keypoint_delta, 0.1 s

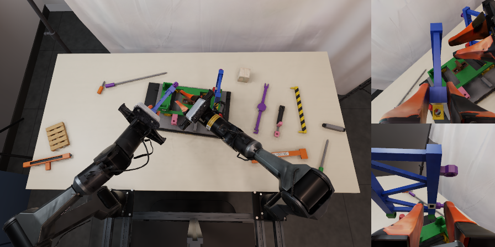R -36 699 337, -74 12 67, 64 -19 74, 28. L -123 662 274, 32 52 80, 73 40 -55, 18. Camera 980, -3 94 33, 100 3 0

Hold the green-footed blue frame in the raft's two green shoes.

R500500500502499503497501496 L502501500489491510516505490
